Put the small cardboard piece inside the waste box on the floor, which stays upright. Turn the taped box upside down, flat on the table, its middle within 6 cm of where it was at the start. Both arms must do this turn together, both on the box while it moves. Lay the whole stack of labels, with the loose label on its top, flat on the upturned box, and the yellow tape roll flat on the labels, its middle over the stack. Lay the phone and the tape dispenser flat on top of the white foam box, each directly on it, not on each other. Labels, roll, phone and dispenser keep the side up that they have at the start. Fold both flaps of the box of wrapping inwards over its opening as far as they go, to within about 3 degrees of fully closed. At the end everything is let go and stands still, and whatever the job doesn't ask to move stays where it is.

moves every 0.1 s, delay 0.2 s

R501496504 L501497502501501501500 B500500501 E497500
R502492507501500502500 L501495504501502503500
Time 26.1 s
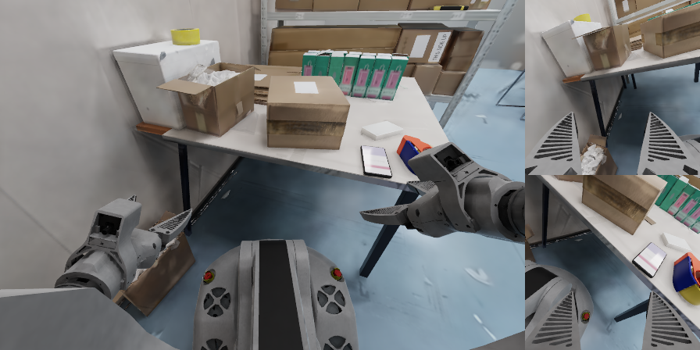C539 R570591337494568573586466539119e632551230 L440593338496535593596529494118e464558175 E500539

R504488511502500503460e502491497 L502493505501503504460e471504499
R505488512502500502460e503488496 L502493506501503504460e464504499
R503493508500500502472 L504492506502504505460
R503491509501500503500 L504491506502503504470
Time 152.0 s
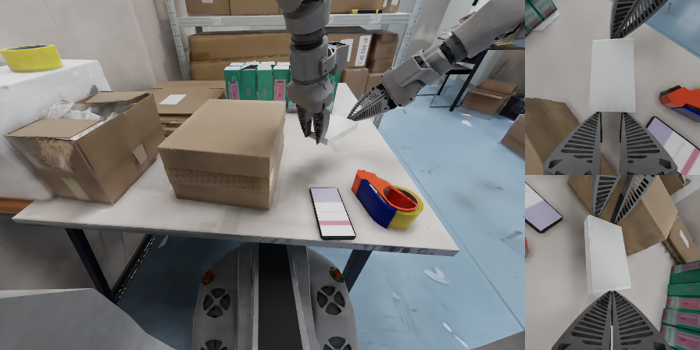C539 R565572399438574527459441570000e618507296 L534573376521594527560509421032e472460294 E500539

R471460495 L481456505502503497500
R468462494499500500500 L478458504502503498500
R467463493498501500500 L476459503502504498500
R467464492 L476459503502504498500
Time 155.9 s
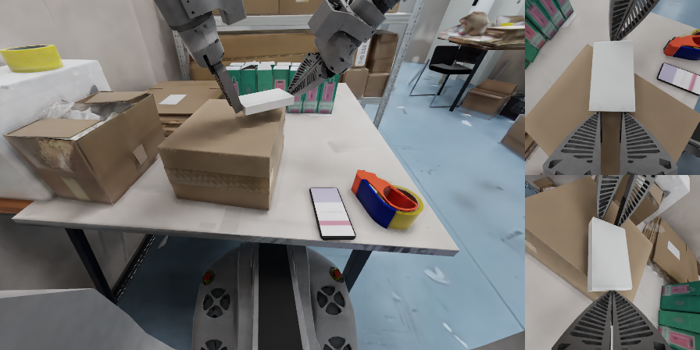C539 R517550392443577528469448580000e608478294 L482550376528593523542509410033e431448281 E500539

R485505495 L494501500
R485506495 L494502500
R484507495499500501500 L492504500
R482509495 L491506500501502499500
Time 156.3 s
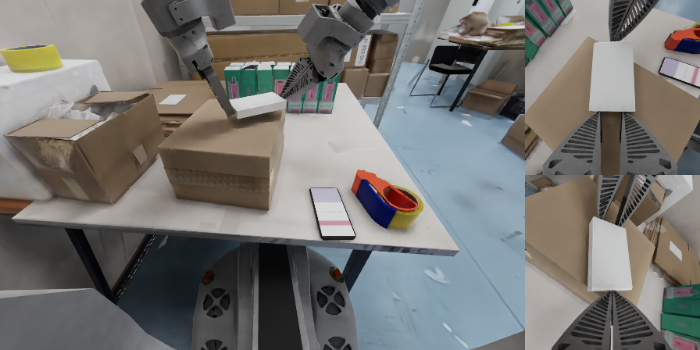C539 R513552391444578529470449580000e606477295 L477552376529593523541510409033e427449281 E500539

R483509495 L491506500501503499500
R487507495 L496503500
R491509496 L499505499
R492512496 L499510499
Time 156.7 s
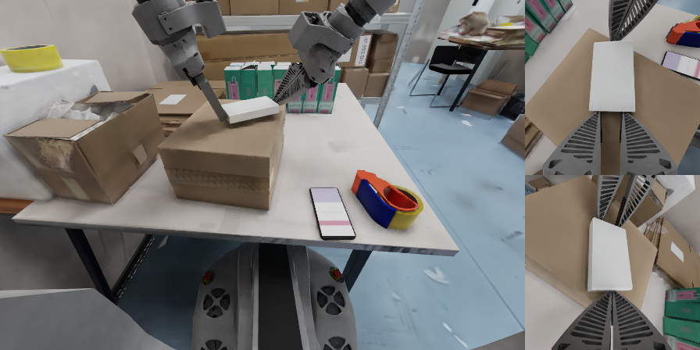C539 R508555391444577529471449581000e605477297 L473555376529593523539510409033e423451280 E500539

R493512496 L500510500
R496508497 L502505500
R497505497 L503500500
R500503498 L500499499
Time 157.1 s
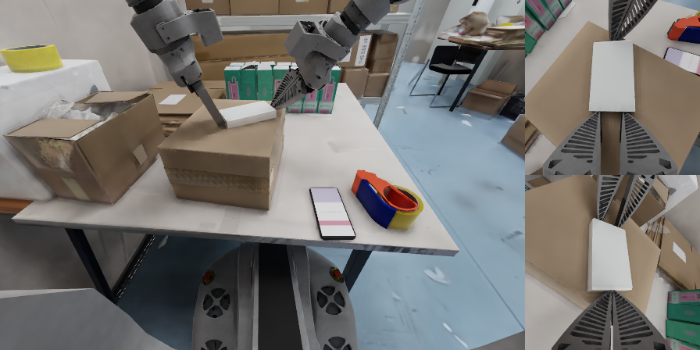C539 R507558391443577529471449581000e604477297 L471558376529593523539510409033e422452281 E500539

R503502500 L497499498
R506502501 L494499497
R509503503 L492499496
R509486503 L493482496
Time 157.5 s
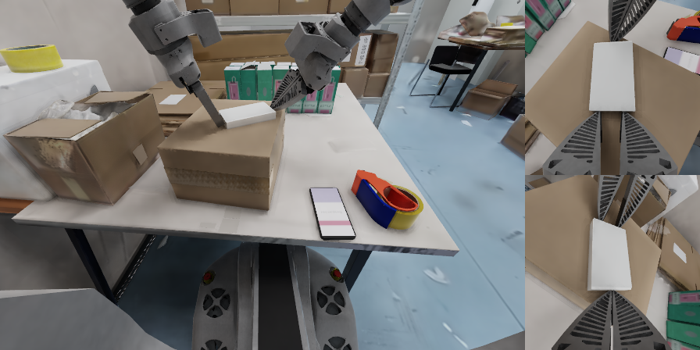C539 R507558390443577528470449581000e605478297 L471558375530593523539510408033e421452280 E500539

R508468502 L494464497
R504454503 L493453500
R504453504 L494452500
R504453504500501500540 L494453500501500501515
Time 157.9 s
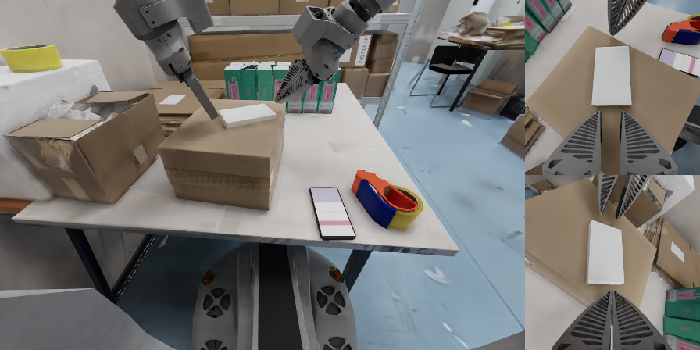C539 R510550391443578527470450581000e605476296 L468550374531593522538509408033e420450276 E500539

R504454503500501500540 L493453500501500501515
R503472503500500500540 L495471501501500500509
R501490502501500500540 L498488502
R499500500500500500540 L499498500
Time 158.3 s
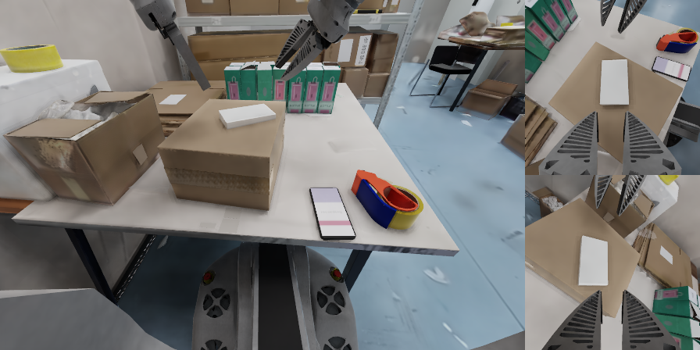C539 R512533392443577527471450581038e603473295 L466533373530593522538509408045e424446272 E500539

R499501500500500500540
R500500500500500500540
R500501500500500500532
R500501500500500500517
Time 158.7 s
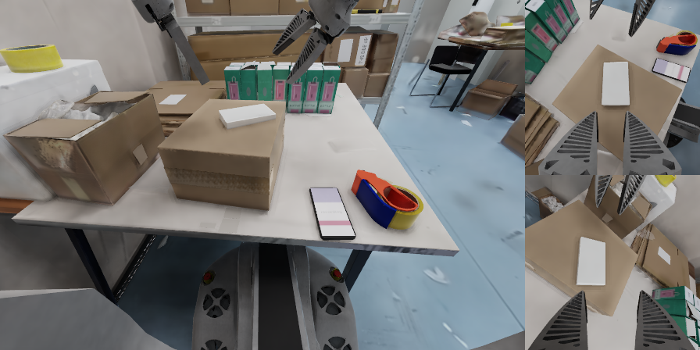C539 R512532392443577528471449581096e603472295 L466532373531592523539510408046e424446272 E500539

R500501500500500500506
hold
hold
L497496507502499499500e498501501
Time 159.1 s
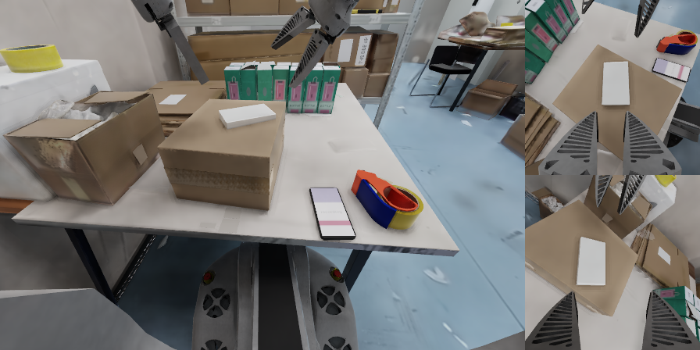C539 R512532392443577528471449581119e603472295 L466531373530593523538510408046e424446272 E500539

L487484527506494495500e491505502
L469466553511486490500e482510505
L446454572515479485500e473516507
L417449580517472482500e467522507
L388452576516467480500e463526506
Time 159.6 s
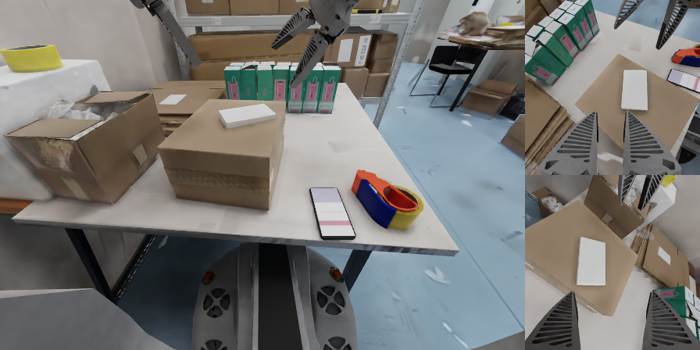C539 R512532392443577528471449581119e603472295 L458522387535586537550516415046e419448272 E500539

L361463562515464480500e463529505
L341480543512462481500e464531502
L401494518506477488500e478519501
L402506505504478490500e481518500
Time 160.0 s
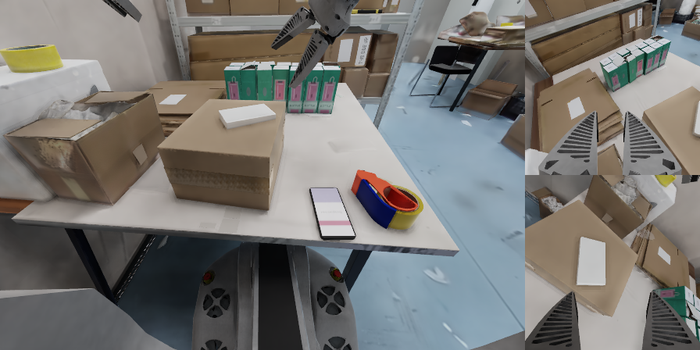C539 R512532392443577528471449581119e603472295 L412503414530565570585515450046e406458274 E500539

L386510498505474489500e480520498
L383517490504474489500e480521498
L427515489502484493500e488514499
L469508494500493497500e495506500
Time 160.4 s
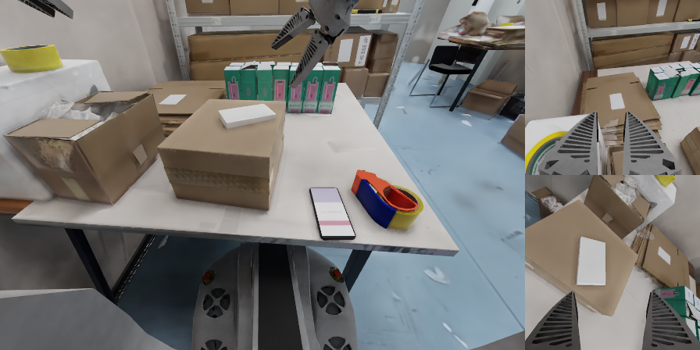C539 R512532392443577528471449581119e603472295 L373503417515557581597506478046e399465274 E500539

L492504498
L498504500
L499503500
hold
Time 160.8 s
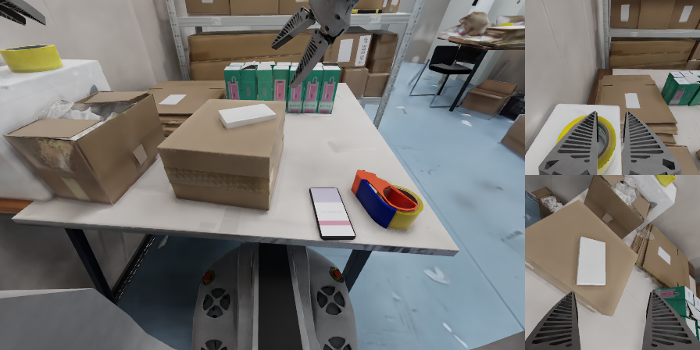C539 R512532392443577528471449581119e603472295 L355506414507555584600500492046e395468273 E500539

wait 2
L498517501e492508495
L497547502e479522487
L501554502e476527484
L503531501e486516490
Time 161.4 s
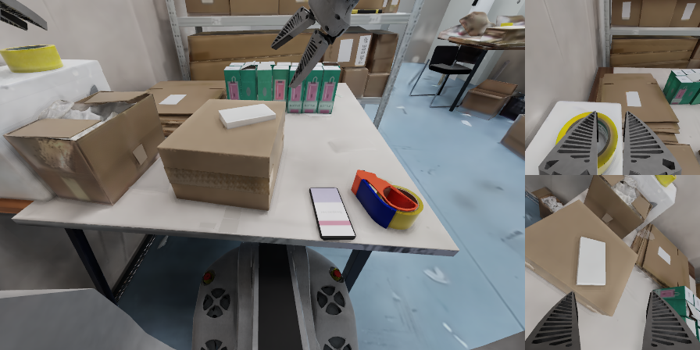C539 R512532392443577528471449581119e603472295 L354512414506555583600501493046e394470272 E500539

L503508501
hold
hold
hold
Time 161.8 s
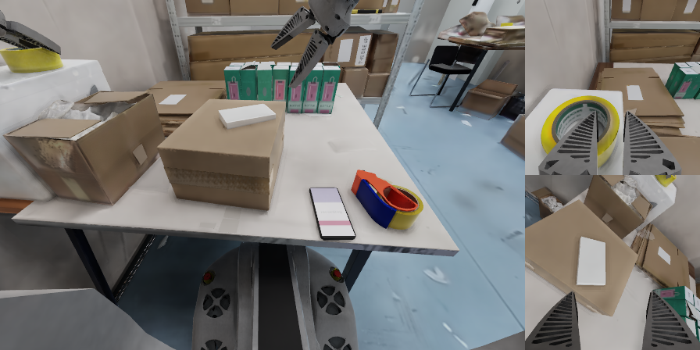C539 R512532392443577528471449581119e603472295 L355523415506555583600500493046e389476269 E500539

hold
L501499501501500499460
L501499500501500499460
L500499500500500500472
L500499500500500500479
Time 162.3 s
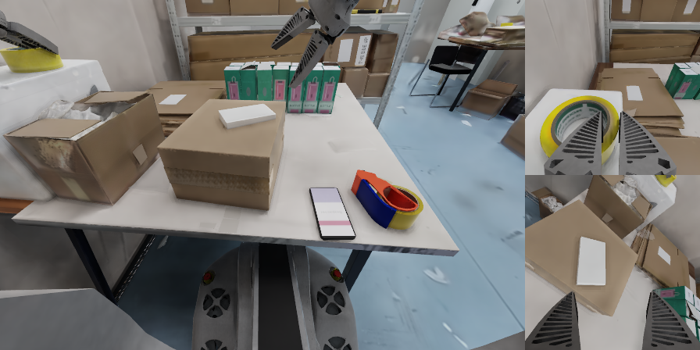C539 R512532392443577528471449581119e603472295 L355523415506555583600500493025e389476269 E500539

L499500500500500500479
L499501500500500500479
L500492500
L499482500
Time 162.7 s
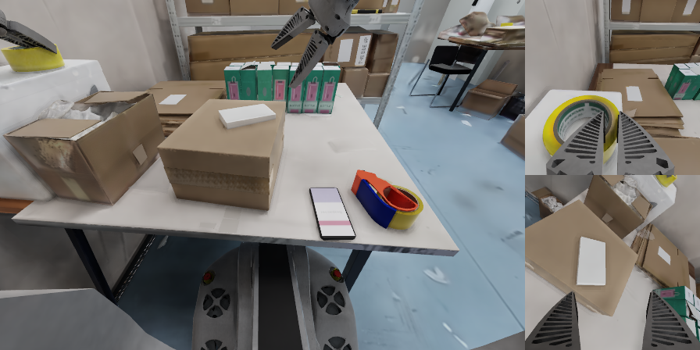C539 R512532392443577528471449581119e603472295 L355522415506555584600500493021e389476269 E500539

L500464500
L500452500
L500468501
L499489501
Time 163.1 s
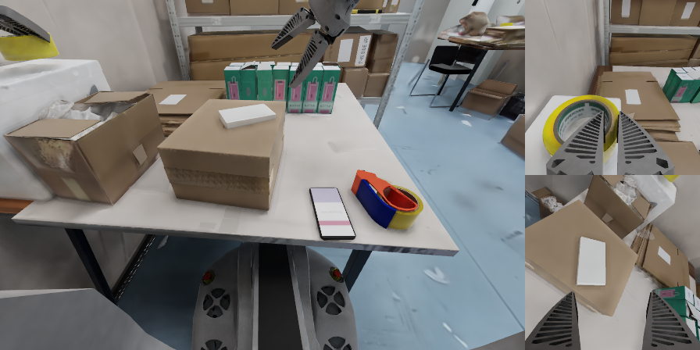C539 R512532392443577528471449581119e603472295 L355513414507554584600499492021e392472271 E500539

hold
hold
hold
hold
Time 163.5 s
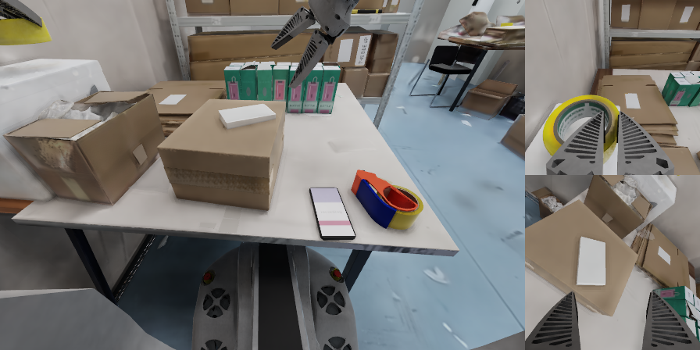C539 R512532392443577528471449581119e603472295 L355507415507554584600500492021e395469274 E500539

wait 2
L503500502e501499501
L513501505500502501490e501499500
L528502510500505502490e500500499
L543502514501508502490e499500498
L555506515501511503490e498500497
L568508515502512503490e497500495
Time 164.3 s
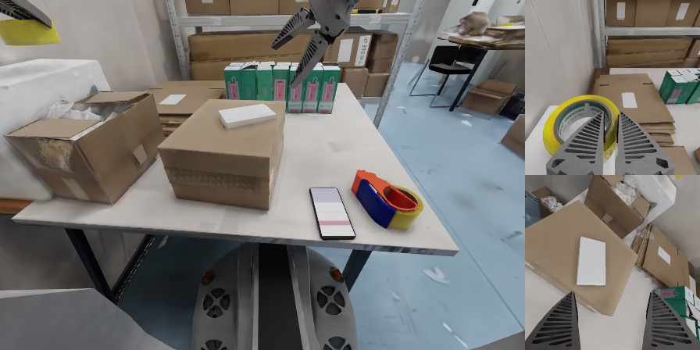C539 R512532392443577528471449581119e603472295 L362508417509555583599501488021e395469273 E500539

L581508513502514503490e497500494
L590510507502515502490e497500494
L598512501502516501490e497500493
L603515492502516501490e497500493
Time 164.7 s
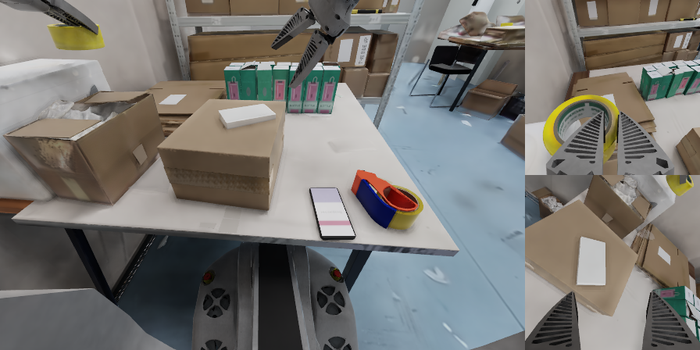C539 R512532392443577528471449581119e603472295 L389513422520555581596506472021e395469272 E500539

L606517483502516501490e497500492
L607519474501516500490e497500493
L605519465500516499490e497501494
L600521457499515498490e497501494
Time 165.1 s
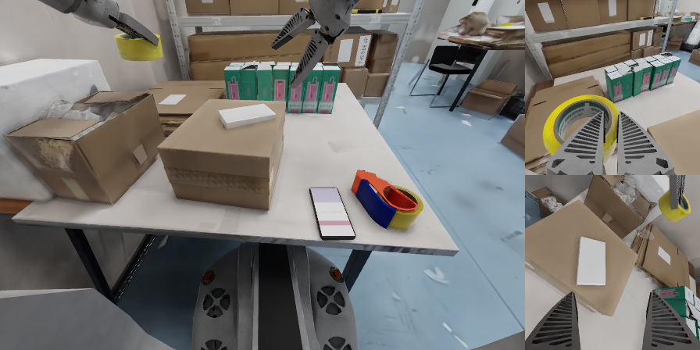C539 R512532392443577528471449581119e603472295 L430520419537554576587508452021e393469270 E500539

L594521451499514497490e497501493
L585521447499512497490e497501493
L575518445499511498490e497501493
L564516447498510498490e498501495
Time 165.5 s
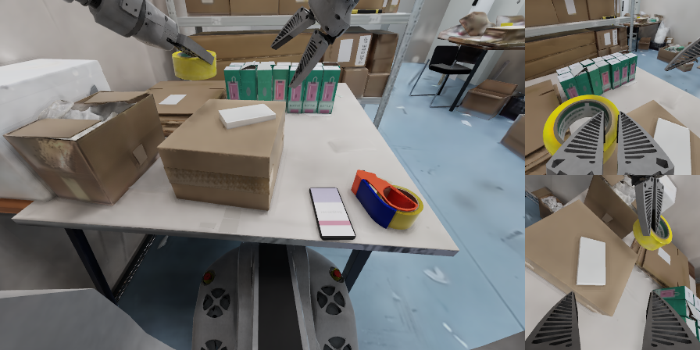C539 R512532392443577528471449581119e603472295 L464529404550554567578505437021e393469268 E500539

L552515452498508498490e498501496
L541513459498506498490e498501496
L530508468498505498490e499500497
L518503481499503499490e499500498
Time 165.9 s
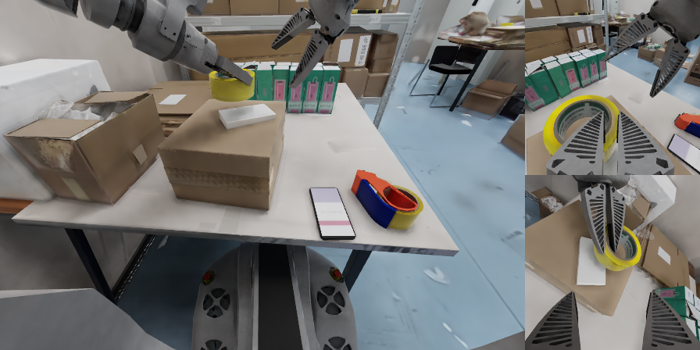C539 R512532392443577528471449581119e603472295 L492537382561555557568502427021e392469266 E500539

L507500492e499500499
L503498498
hold
L501498500
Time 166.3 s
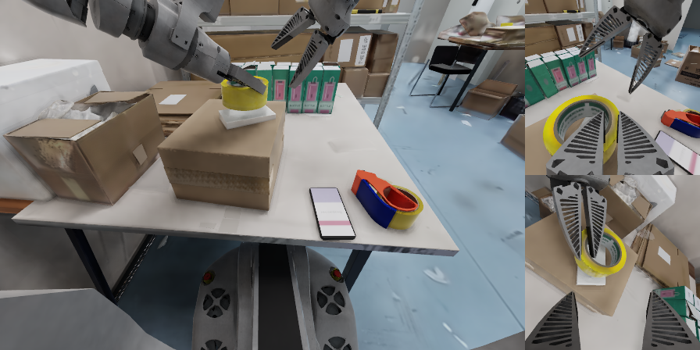C539 R512532392443577528471449581119e603472295 L498539376563555554565500424021e391469265 E500539

L501498500
L501498500
hold
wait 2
L500507500e498503502
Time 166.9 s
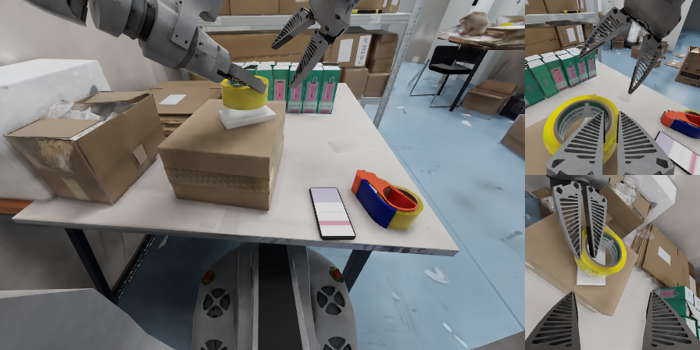C539 R512532392443577528471449581119e603472295 L498539376563555554565500424021e391470265 E500539

L500520500e497509506
L500525500e496510508
L501516499e498506505
L500506500
L499502500
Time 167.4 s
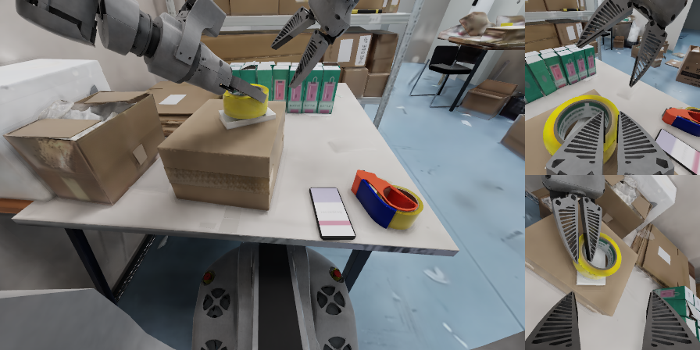C539 R512532392443577528471449581119e603472295 L498544375563555555565500424021e390472267 E500539

hold
hold
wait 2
L500501500500500500527
L500501500500500500527
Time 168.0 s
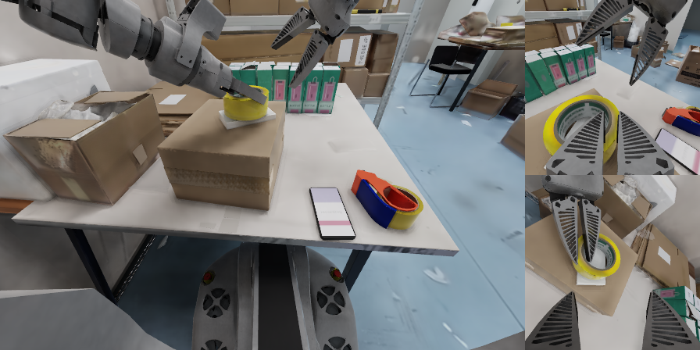C539 R512532392443577528471449581119e603472295 L498545376563555555565500424021e390472267 E500539

L500501500500500500525
L500501500500500500505
hold
hold
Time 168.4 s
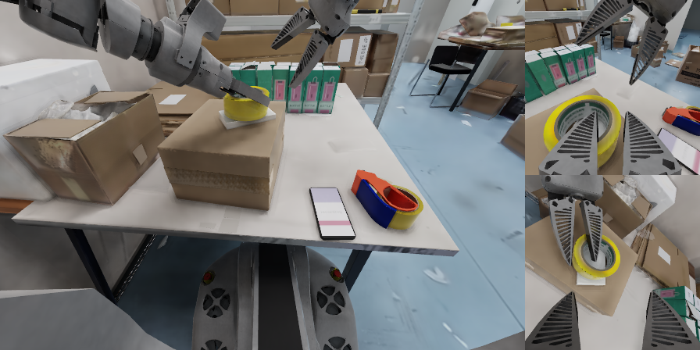C539 R512532392443577528471449581119e603472295 L498545375563555555565500424046e390472267 E500539

hold
L499490499
L498480498
L496461497
L494449497
L495452498501500500534
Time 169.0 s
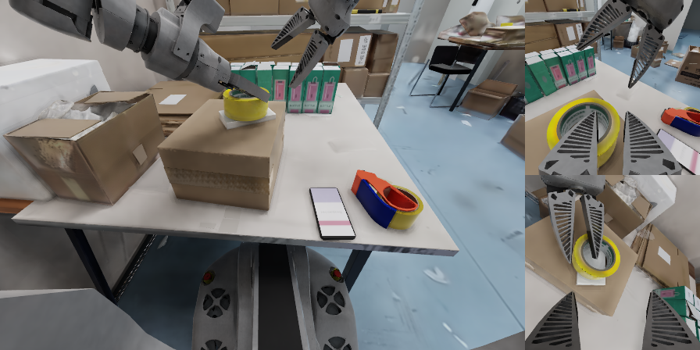C539 R512532392443577528471449581119e603472295 L498541375564555554565500424046e390471265 E500539

L497463499501500500534
L499480499500500500520
L500492500
L500498499
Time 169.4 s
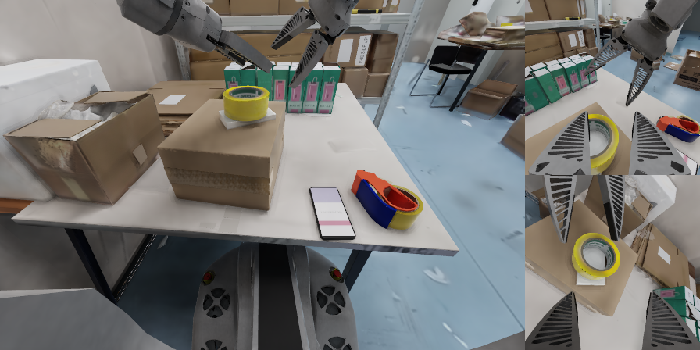C539 R512532392443577528471449581119e603472295 L496525374564554555565500424077e392466260 E500539

L501498499
L501498499
L501498499
hold
hold
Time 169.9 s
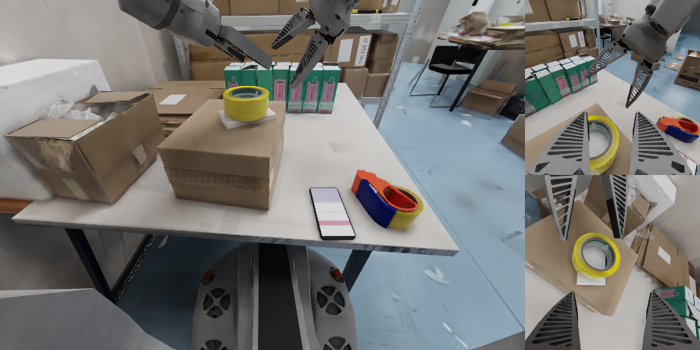C539 R512532392443577528471449581119e603472294 L496524374563555555565500424079e392466259 E500539

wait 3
B494501501
B490503502
B485504503
B482506503
B480507503
B479508503
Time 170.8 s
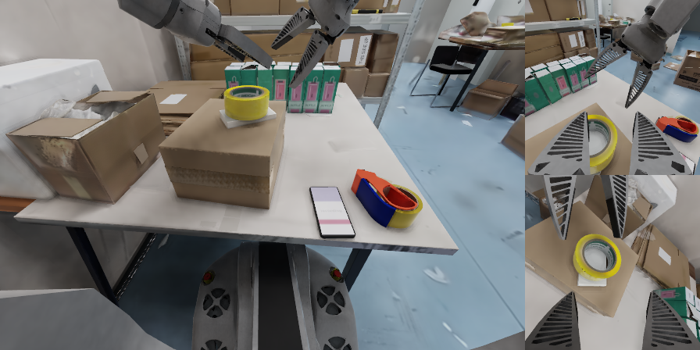C539 R511530398442577527470449581119e604471302 L496522380563555555566500425079e393464264 E500539

B479508503
B479509503
B479509503
B479509503
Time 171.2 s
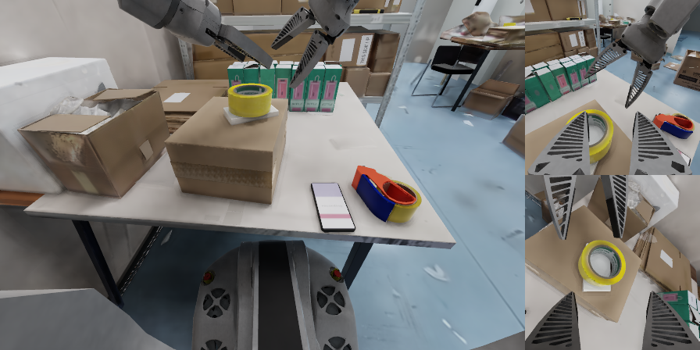C539 R513532397443577528471449581119e604472300 L497524379564555555565500424079e393465265 E500539

B479508503
B479508503
B479508503
B479508503
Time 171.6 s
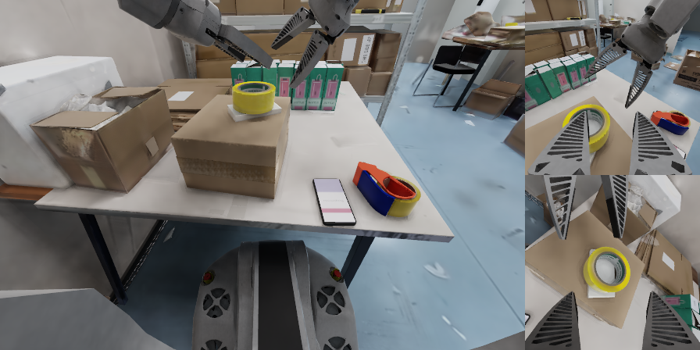C539 R513532392443577527470449581119e604473295 L497525374563555555565500424079e394466259 E500539

B479508503
B479508503
B479508504
B479509503
